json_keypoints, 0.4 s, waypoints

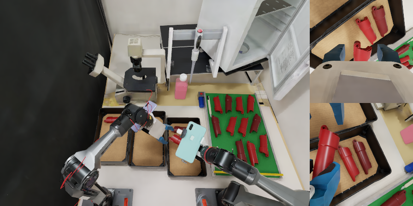R 213 -110 144, 54 33 -78, 81 -46 37, 32. L 255 -21 168, 17 -43 -89, 81 -45 37, 51. Camera -117 25 1007, 56 2 -83, 1 -100 -2
{"right": {"points": [148.7, -149.4, 237.1, 192.4, -98.4, 134.2, 234.5, -122.2, 153.5]}, "left": {"points": [235.0, 31.4, 274.3, 284.0, -36.6, 181.3, 226.3, -4.7, 154.8]}}

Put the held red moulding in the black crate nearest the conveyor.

{"right": {"points": [148.7, -149.4, 237.1, 194.8, -99.7, 135.4, 232.1, -120.8, 152.4]}, "left": {"points": [235.5, 6.8, 255.2, 283.8, -63.6, 163.5, 227.9, -28.4, 135.2]}}
